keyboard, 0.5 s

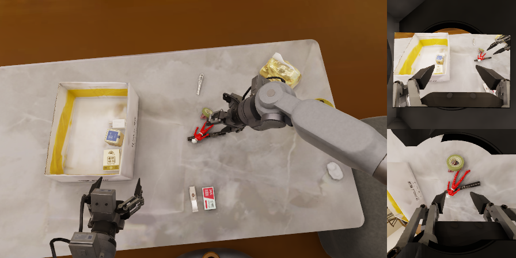R 67 877 267, -43 90 5, 88 43 -20, 61. L -191 726 84, 3 58 81, 100 0 -4, 98. Camera 955, 0 96 29, 100 0 0

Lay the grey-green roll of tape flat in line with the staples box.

R> d4 r2 w35 e3 l3
